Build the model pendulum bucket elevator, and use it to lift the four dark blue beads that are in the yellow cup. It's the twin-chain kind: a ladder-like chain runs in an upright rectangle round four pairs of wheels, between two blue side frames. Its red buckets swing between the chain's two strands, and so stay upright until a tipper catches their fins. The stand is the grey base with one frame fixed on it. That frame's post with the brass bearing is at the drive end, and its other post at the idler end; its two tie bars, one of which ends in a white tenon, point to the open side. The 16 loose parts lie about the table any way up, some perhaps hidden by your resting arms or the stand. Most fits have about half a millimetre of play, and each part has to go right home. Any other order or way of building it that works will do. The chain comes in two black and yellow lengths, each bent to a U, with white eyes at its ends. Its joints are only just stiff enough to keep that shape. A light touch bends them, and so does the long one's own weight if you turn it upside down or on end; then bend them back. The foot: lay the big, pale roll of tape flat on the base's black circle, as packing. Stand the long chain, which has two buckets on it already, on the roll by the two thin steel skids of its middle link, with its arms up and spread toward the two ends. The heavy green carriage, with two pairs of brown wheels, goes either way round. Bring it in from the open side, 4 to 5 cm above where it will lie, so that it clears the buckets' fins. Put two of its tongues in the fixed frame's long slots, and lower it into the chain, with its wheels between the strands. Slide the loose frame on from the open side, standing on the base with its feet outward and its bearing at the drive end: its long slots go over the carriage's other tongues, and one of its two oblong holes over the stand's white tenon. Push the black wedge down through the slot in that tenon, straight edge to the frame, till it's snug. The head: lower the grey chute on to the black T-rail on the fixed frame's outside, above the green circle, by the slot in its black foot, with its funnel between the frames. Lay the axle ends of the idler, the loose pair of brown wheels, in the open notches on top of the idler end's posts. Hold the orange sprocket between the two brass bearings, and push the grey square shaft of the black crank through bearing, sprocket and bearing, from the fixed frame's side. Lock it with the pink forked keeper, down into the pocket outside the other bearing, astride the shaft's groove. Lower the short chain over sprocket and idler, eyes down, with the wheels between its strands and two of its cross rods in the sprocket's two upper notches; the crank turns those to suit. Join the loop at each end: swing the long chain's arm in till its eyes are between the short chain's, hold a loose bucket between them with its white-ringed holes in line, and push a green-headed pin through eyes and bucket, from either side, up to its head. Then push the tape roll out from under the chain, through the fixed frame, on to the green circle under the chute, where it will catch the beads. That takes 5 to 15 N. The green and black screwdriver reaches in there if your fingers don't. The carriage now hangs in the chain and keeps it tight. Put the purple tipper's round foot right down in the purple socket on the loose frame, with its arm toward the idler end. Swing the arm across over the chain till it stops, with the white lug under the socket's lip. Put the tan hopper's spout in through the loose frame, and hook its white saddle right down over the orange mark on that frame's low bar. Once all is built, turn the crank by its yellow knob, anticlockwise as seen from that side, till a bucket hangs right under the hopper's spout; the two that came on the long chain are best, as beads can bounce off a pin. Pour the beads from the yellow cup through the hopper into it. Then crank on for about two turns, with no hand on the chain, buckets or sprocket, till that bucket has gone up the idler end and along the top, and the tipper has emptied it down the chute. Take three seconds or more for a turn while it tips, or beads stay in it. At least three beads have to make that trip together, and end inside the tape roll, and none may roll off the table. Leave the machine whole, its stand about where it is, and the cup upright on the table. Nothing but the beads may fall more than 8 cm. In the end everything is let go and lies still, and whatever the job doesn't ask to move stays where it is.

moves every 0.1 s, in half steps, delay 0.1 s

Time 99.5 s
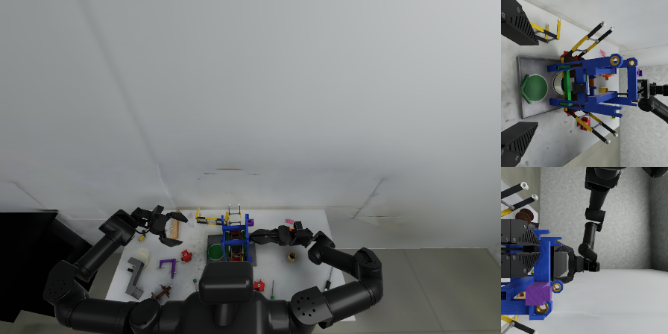C548 R509743358400496493493500600010e616707303 L433754368582557498498500400107e357706290

R500516500
R500514500
R497516501501500496490
R497516501
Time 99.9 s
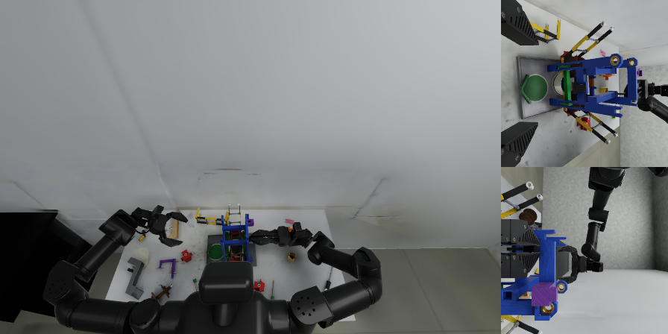C548 R509745358400498493493500600010e616708304 L433754368582557498498500400107e357706290

R500516500501500496490
R500516500
R500516500
R500516500
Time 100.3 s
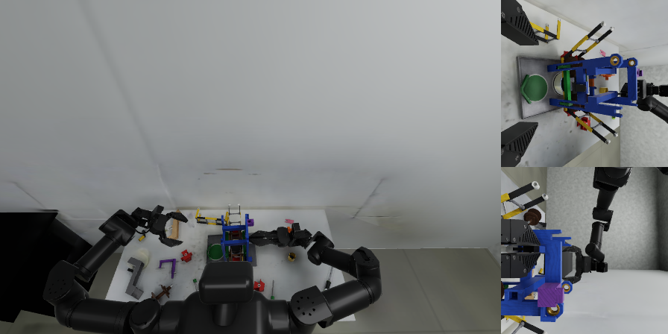C548 R509748358400500493493500600010e616708304 L433754368582557498498500400107e357706290

R500518500
R500516500
R500516500
R500522500
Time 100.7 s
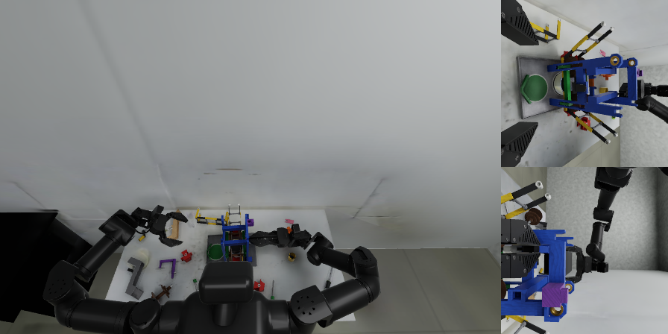C548 R509749358400499493493499600010e615709305 L433754368582557498498500400107e357706290

R500524500
R500500500500500500491
hold
hold
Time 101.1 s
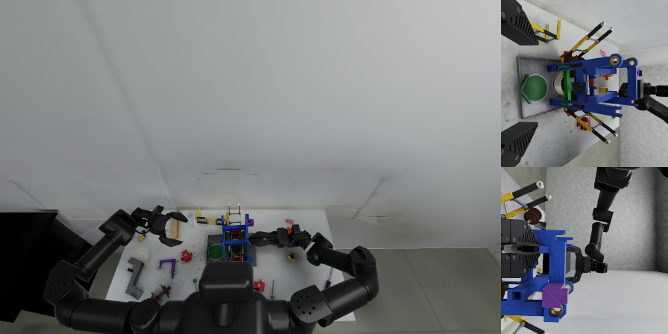C548 R508749358400498493493498600010e615709306 L433754368582557498498500400107e357706290

hold
hold
R500502500500500500514 L500500500500500500460
R500502500500500500512 L500500500500500500460
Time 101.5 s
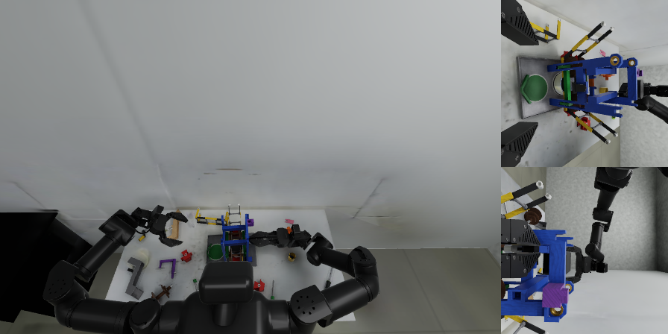C548 R508749358400498493493498600010e615709306 L433754368582557498498500400105e357706290

R500502500500500500510 L500500500500500500460
L500500500500500500460
L500500500500500500460
L500500500500500500460
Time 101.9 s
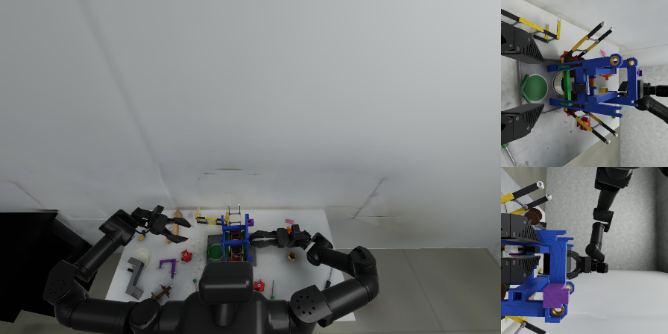C548 R508750358400498493493498600020e615709306 L433754368582557498498500400055e357706290

L500500500500500500465
L500500500500500500479
L500500500500500500490
hold
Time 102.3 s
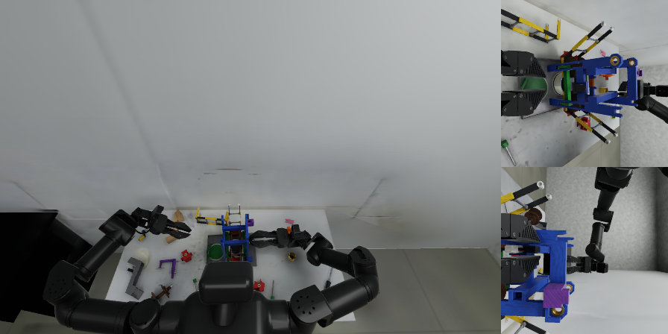C548 R508750358400498493493498600020e615709306 L433754368582557498498500400017e357706290

hold
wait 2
R522500503 L482488491493486507500
R546502506501500498500 L463476483485474512500
R563506520503500485500 L457462481487470513500
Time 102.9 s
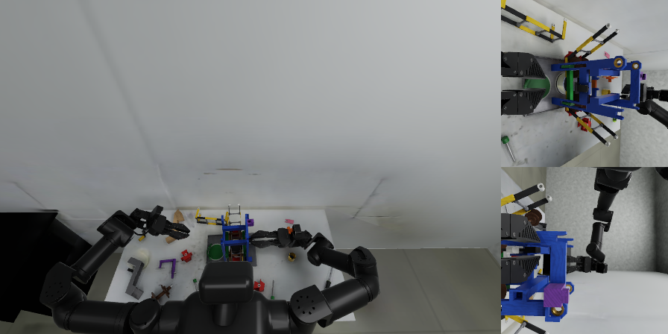C548 R511750358400498492492498600020e615709305 L431754366580560501505495400015e356705287

R568506528503498473500 L463462480487470513500
R546496525505498482500 L478474486492482509500
R543496529504498479500 L476476486493482510500
R555506529503496471500 L464476481490472512500
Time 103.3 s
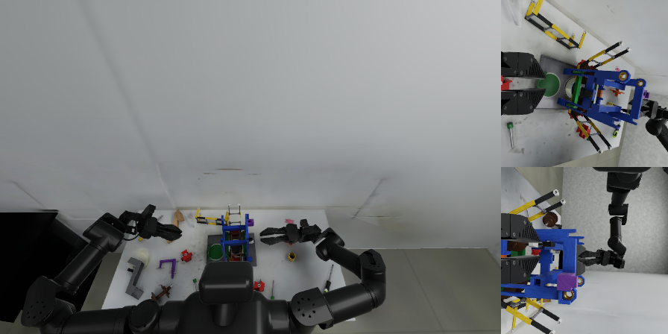C548 R522752362401512490490499599020e617705300 L424748363574567509523487404015e355701276

R543494529506500480500 L473476490495480508500
R542496527506500480500 L474484485496480507500
R555504529503496471500 L462490477493470507500
R542494527503498481500 L471490486497478505500
